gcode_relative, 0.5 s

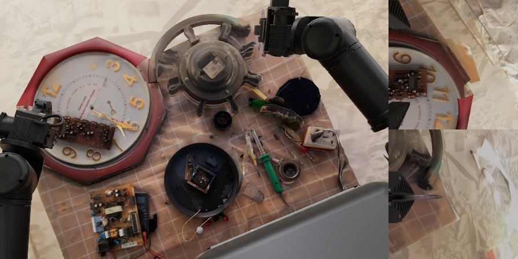R 502 -313 120, 42 -18 -89, -40 -91 0, 7. L 453 344 125, 14 21 -97, 82 -57 0, 108. Camera 166 37 992, 17 -7 -98, -38 -92 0

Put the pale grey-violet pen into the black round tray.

T1 G91 G1 X-41.5 Y40.6 Z1.6 A0.0 B0.0 C8.1 S0.0
